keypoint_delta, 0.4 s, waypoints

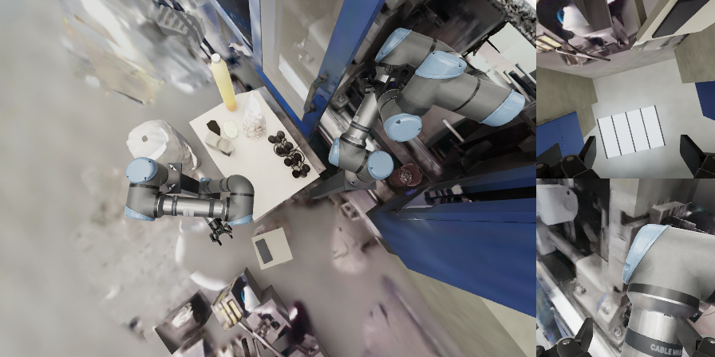R 392 668 464, 19 54 82, 98 -11 -16, 88. L -271 1453 -175, 55 14 -82, 82 -24 51, 88. Camera 2188, 0 99 17, 100 0 0

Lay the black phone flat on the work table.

L535616492524519544535503508
